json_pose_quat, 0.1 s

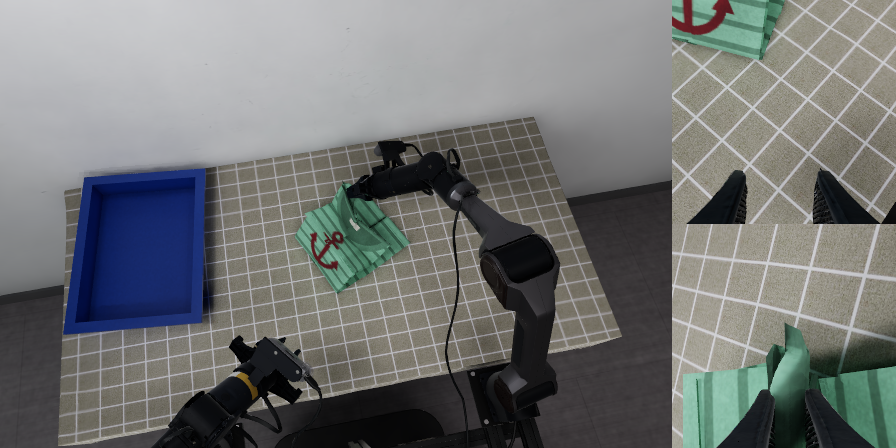R 469 -83 100, 29 64 -71, 25 -77 -59, 12. L 147 115 171, 44 -52 -73, -78 -63 -1, 27. Camera 23 50 1036, 37 -8 -93, -20 -98 0
{"right": {"position": [0.469, -0.083, 0.100], "rotation": [0.333, -0.922, -0.072, -0.184], "gripper": 0.012}, "left": {"position": [0.147, 0.115, 0.171], "rotation": [0.151, 0.840, -0.402, 0.333], "gripper": 0.027}}

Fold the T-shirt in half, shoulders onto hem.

{"right": {"position": [0.483, -0.099, 0.090], "rotation": [0.351, -0.915, -0.071, -0.184], "gripper": 0.000}, "left": {"gripper": 0.028}}
